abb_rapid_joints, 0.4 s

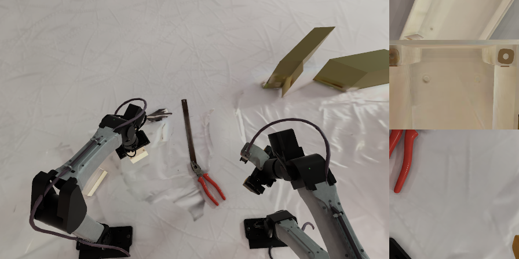R joints 11 61 62 -76 -12 -39, 186 -236 182, 20 26 -94, 79 -62 0, 93. L joints -22 104 77 -61 -8 -52, 324 204 79, 10 13 -99, 51 -86 -6, 68. Camera 42 -28 886, 39 -2 -92, -6 -100 0
T_ROB_R: MoveAbsJ [11.3,61.0,61.7,-76.0,-12.3,-38.5], vmax, fine, tool0;
T_ROB_R: g_MoveTo 93.0;
T_ROB_L: MoveAbsJ [-22.5,103.8,77.3,-61.1,-8.3,-52.3], vmax, fine, tool0;
T_ROB_L: g_MoveTo 67.5;

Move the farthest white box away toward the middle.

T_ROB_R: g_MoveTo 93.8;
T_ROB_L: MoveAbsJ [-35.4,94.1,67.6,-56.6,-13.2,-57.6], vmax, fine, tool0;
T_ROB_L: g_MoveTo 47.2;
